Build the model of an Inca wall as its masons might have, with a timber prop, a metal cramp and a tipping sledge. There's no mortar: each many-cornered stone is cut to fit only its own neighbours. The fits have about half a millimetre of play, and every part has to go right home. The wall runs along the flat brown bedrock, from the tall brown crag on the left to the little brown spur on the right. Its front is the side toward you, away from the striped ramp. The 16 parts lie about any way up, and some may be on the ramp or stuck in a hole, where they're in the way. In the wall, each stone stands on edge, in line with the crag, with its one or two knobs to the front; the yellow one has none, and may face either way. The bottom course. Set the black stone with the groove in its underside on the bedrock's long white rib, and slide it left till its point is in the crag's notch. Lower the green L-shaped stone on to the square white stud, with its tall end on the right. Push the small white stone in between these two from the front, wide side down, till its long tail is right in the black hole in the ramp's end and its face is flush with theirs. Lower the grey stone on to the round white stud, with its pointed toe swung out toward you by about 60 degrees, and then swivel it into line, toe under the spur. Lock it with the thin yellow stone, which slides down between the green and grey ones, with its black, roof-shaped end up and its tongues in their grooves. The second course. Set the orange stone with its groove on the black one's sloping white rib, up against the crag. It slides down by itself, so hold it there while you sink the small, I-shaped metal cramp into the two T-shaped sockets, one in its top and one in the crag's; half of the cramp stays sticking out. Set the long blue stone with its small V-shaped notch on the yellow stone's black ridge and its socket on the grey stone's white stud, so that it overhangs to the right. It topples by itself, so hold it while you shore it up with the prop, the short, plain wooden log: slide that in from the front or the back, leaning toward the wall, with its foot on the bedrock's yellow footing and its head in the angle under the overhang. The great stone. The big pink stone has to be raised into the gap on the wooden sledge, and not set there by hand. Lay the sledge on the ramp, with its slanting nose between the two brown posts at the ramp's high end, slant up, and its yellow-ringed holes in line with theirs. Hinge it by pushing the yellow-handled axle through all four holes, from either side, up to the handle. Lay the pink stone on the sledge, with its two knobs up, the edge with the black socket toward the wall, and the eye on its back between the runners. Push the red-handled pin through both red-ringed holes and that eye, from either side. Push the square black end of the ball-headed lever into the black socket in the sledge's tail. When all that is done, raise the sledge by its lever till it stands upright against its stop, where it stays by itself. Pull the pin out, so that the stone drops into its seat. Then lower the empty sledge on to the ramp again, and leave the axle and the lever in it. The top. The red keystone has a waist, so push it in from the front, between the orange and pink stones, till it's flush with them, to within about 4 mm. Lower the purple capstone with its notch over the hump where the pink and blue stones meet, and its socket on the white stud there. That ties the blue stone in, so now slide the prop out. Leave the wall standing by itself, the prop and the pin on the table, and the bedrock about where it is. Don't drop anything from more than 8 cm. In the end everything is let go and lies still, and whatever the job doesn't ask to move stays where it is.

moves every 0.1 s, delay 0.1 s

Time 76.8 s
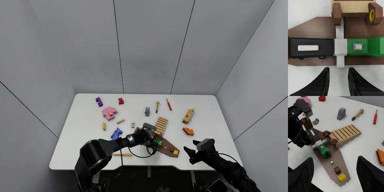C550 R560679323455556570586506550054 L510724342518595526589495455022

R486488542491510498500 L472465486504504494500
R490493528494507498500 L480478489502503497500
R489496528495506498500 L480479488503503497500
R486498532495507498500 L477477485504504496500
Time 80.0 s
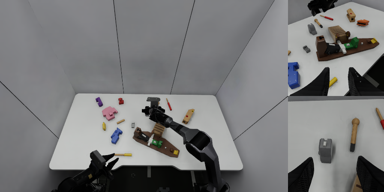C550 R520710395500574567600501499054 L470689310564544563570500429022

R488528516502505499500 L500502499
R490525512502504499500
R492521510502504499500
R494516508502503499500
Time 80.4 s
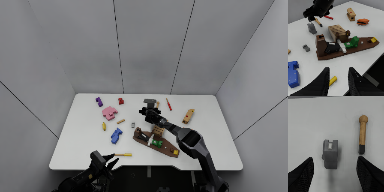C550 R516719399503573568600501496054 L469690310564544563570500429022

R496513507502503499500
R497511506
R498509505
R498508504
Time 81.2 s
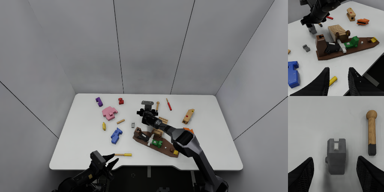C550 R513727402505572570600500492054 L469690310564544563570500429022

R500502502
hold
hold
hold
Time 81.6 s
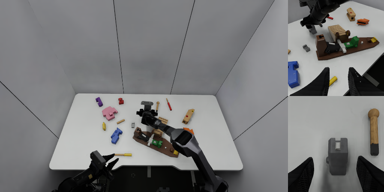C550 R512729402505572570600500492054 L469690310564544563570500429022

hold
hold
hold
hold
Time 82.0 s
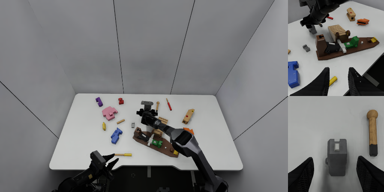C550 R513728403507571570600500491054 L469690310564544563570500429022

hold
R502507507501501500500
R503513514
R503512513500502500500
R504512513
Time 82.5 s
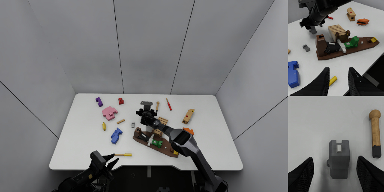C550 R512731404507571570600500491054 L469690310564544563570500429022

R505510514
R506510513
R506508509
R505507507
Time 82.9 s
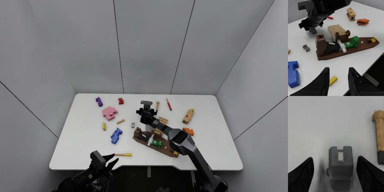C550 R512734408507570571599500490054 L469690310564544563570500429022

R503507507
R504507508
R505508508
R505508508
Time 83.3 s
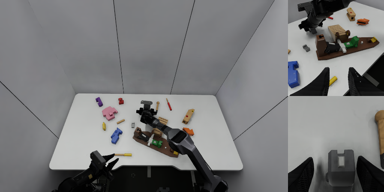C550 R512736410507570571599500490054 L469690310564544563570500429022

R504506507
R504504505
R504502503
R504501502
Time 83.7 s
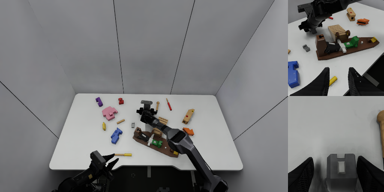C550 R513738412507570571599500490054 L469690310564544563570500429022

R504501502
R504501501
R504501501
R502500501
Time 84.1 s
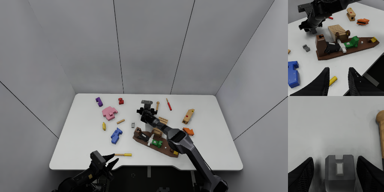C550 R513738412508571570599500489054 L469690310564544563570500429022

hold
hold
hold
hold
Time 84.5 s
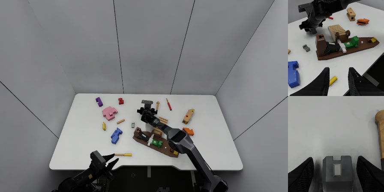C550 R514738412508571570599500489054 L469690310564544563570500429022

R500499500500500500460
R500500500500500500460
R500500500500500500461
R500499500501500501471
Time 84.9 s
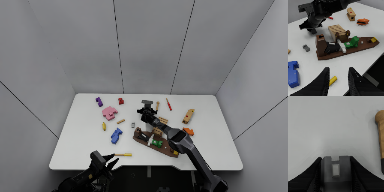C550 R514738412508571570599500489030 L469690310564544563570500429022

R500499500501500500471
R500500500500500500471
R501494500
R501488500
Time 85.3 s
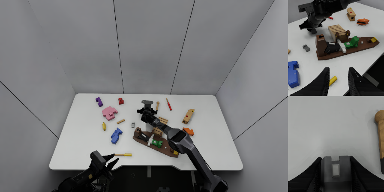C550 R514738412508571570599500489030 L469690310564544563570500429022

R500482500
R500476500
R499479501
R498484502
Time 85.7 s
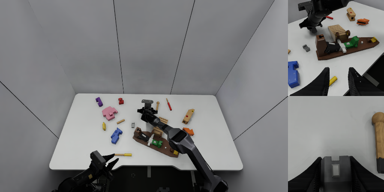C550 R514735412508572569599499489030 L469690310564544563570500429022

R498489502
R498491502
R498491502
R498491502
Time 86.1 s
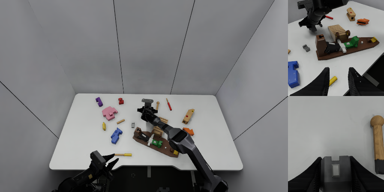C550 R514734412508572569599499489030 L469690310564544563570500429022

R498493501
R499495501
R499497500
hold
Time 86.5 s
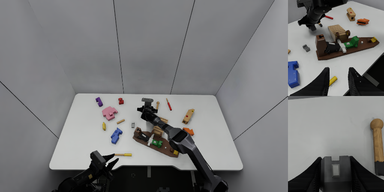C550 R514732412508571570599500489030 L469690310564544563570500429022

hold
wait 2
R491488491499496503490
R483476482497491506490
R475463472496486509490
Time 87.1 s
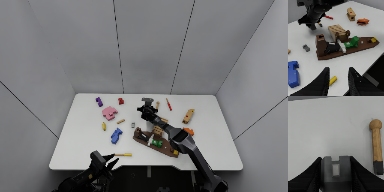C550 R514731412507571570599500489030 L469690310564544563570500429022

R467455465497482511490
R464455457497480513490
R463457453497480513490
R464463449498479514490
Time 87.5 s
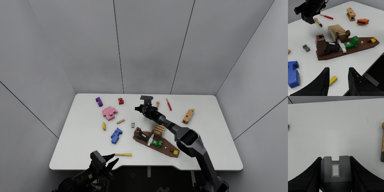C550 R505714400486574566599513507030 L469690310564544563570500429022

R465467447498479514490
R469474451499481514490
R472479456500484513490
R475483460500486512490
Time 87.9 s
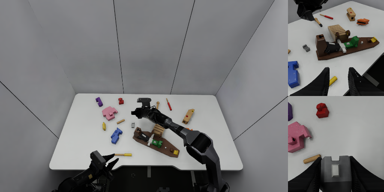C550 R495702384462572558592528526030 L469690310564544563570500429022

R483490474501490508490
R484490473502491509490
R484489469502491511490
R483487465502490513490
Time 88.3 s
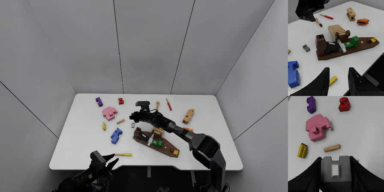C550 R490697374448567553586537537030 L469690310564544563570500429022

R485487463504492514490
R489488464506495514490
R499492470508500512490
R508495475508503510490
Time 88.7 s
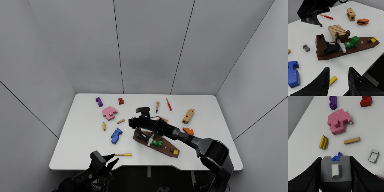C550 R486693362435557550576546545030 L469690310564544563570500429022

R513498483507505508490
R517503490506509503490
R526508493507513499490
R523508497505511497490
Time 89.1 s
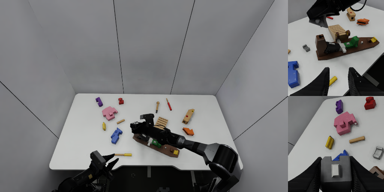C550 R490693355433549556574550545030 L469690310564544563570500429022

R530513498504511494490
R535516497504512492490
R542520496504513490490
R530516498503510492490
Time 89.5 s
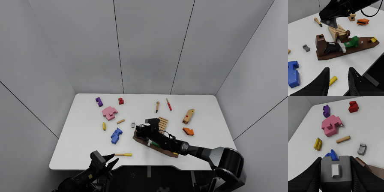C550 R498695353441549564580545539030 L469690310564544563570500429022

R531516497502509491490
R535518495502509490490
R542522493501511488490
R533518496501509490490
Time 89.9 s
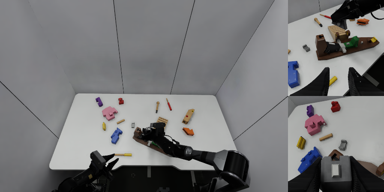C550 R509700351453553571588536531030 L469690310564544563570500429022

R533518495500508489490
R537520493499508487490
R543523490499509485490
R534519493499508488490
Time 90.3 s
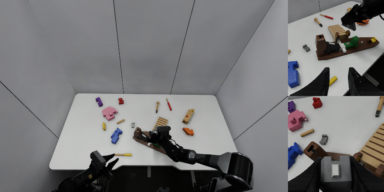C550 R520705349465558574594527523030 L469690310564544563570500429022

R534519492499507488490
R536521490498507487490
R542525488497508484490
R532520491497506488490
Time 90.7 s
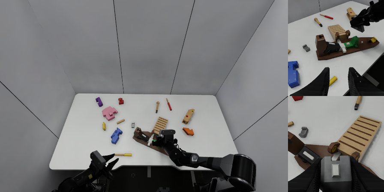C550 R530710345478563575597516516030 L469690310564544563570500429022

R527526492496506488490
R523532493494506489490
R524537493493506488490
R520529494495504490490
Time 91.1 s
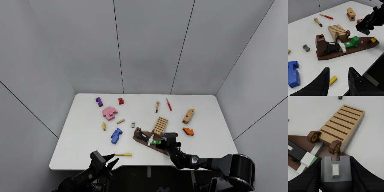C550 R536716343488568572599508509030 L469690310564544563570500429022

R514527496497503492490
R511526498498503494490
R509527499499502495490
R509521499500501496490
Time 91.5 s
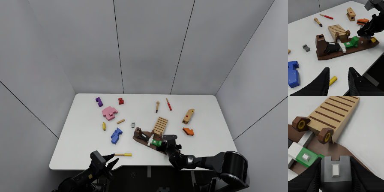C550 R539724342493571570600503507030 L469690310564544563570500429022

R508518499500501496490
R508517499500501496490
R508517499500501496490
R508516499500501496490
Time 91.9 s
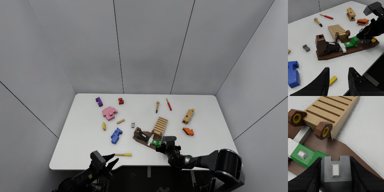C550 R539728342493572569600503507030 L469690310564544563570500429022

R508515499500501496490
R508516498500501496490
R507518497499500496490
R506518496498499496490
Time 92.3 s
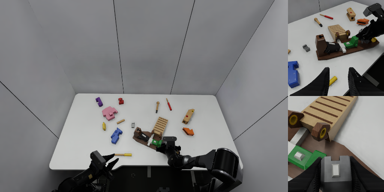C550 R539728343494570571600503505030 L469690310564544563570500429022

R506517495497499496490
R506517495496499495490
R506517495496499495490
R506517495496499495490
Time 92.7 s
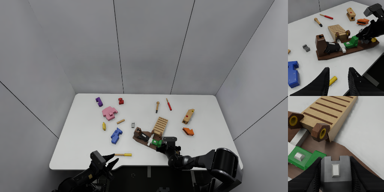C550 R539728343493569572600504505030 L469690310564544563570500429022

R506517495496499495490
R506517495496499495490
R506517495496499495490
R506517495496499495490
R506517495496499495490
R506517495496499495490
R506517495496499495490
R506517495496499495490
R506517496497499495490
R505516496497499495490
R506516496497499495490
R506516496497499495490
R505516496497499495490
R506516496497499495490
R506516496497499495490
R506516496497499495490
R505516496497499495490
R506516496497499495490
R505516496497499495490
R506516496497499495490
R506516496497499494490
R505516496497499495490
R505516496497499495490
R506516496497499495490
R506517496496499494490
R506517496496499494490
R506516496497499495490
R506516496497499495490
R506517496496500495490
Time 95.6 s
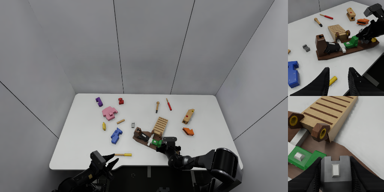C550 R539728343493569572600504505030 L469690310564544563570500429022

R506517496496499495490
R506516496497499495490
R506516496497500495490
R506517496496500495490
R506517496496500495490
R506516496496499495490
R506516496496499495490
R506517496496500495490
R506517496496500495490
R506516496496500495490
R506517496496500495490
R506517496496500495490
R506517496496500495490
R506517496496500495490
R506517496496500495490
R506517496496500495490
R506517496496500495490
R506517496496500495490
R506517496496500495490
R506517496496500495490
R506517496496500495490
R506517496496500495490
R506517496496500495490
R506517496496500495490
R506517496496500495490
R506518495496500495490
R506519495496500495490
R506520495496500495490
R506520495496500495490
R506521494496499495490
R507524494496499495490
R506526494496499495490
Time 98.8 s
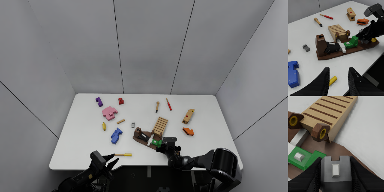C550 R539728343494568573600504505030 L469690310564544563570500429022

R506526495496494495490
R505526496495490494490
R504525496495484494490
R503525495494479493490
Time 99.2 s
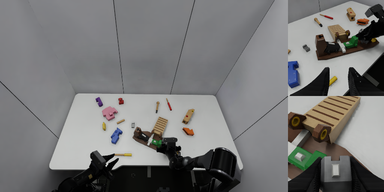C550 R539729343491565575600505508030 L469690310564544563570500429022

R503526493493478493490
R503526491492478493490
R503526490492479493490
R502526488492479493490
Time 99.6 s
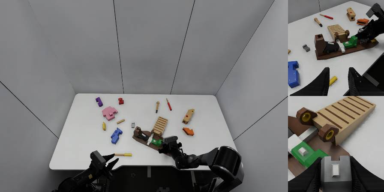C550 R539729345474564573595502532030 L469690310564544563570500429022

R502526487492479493490
R502527485491479492490
R502527484491479492490
R502526484492480492490
